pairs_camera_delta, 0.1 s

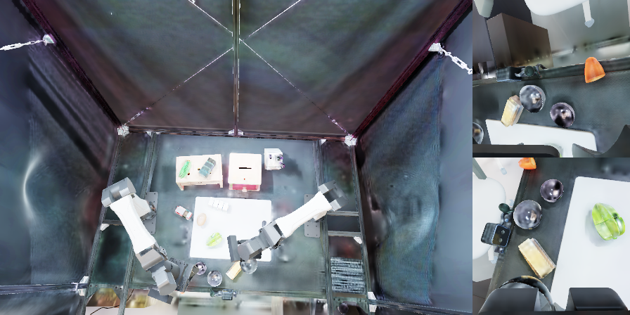R 50 398 1173, -47 53 71, -18 -84 51, 4. L -179 436 1139, 41 56 72, -86 -3 51, 59. Camera 1345, 0 -39 -92

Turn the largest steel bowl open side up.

R: position x=+30 y=+35 z=+19 rotation rx=-1.5 ry=+15.2 rz=-5.2 grip=-4 | L: position x=-24 y=+38 z=+3 rotation rx=+1.9 ry=-13.5 rz=-1.4 grip=+1
